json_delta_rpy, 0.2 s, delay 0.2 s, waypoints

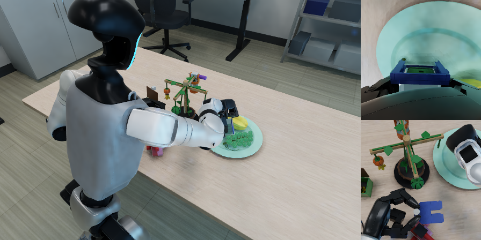R 378 -122 56, -12 -36 -92, 82 49 -30, 47, tips -36 55 134, -38 110 127, -59 42 53. L 185 35 144, 7 -100 4, 100 7 -1, 12, tips 23 74 117, 24 95 119, 54 44 49. Camera -220 -413 694, 55 48 -68, 66 -75 0

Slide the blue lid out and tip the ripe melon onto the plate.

{"right": {"position": {"x": 5.3, "y": -3.5, "z": 7.8}, "rotation": {"roll": -11.1, "pitch": -8.8, "yaw": -0.1}, "grip": 0.00, "thumb": {"thumb_x": 0.0, "thumb_y": 0.3, "thumb_z": -0.1}, "index": {"index_x": -0.2, "index_y": 0.7, "index_z": 0.1}}, "left": {"position": {"x": -0.6, "y": -0.7, "z": 0.7}, "rotation": {"roll": -0.1, "pitch": -0.1, "yaw": -0.2}, "grip": 0.00, "index": {"index_x": 0.1, "index_y": 0.2, "index_z": 0.1}}}
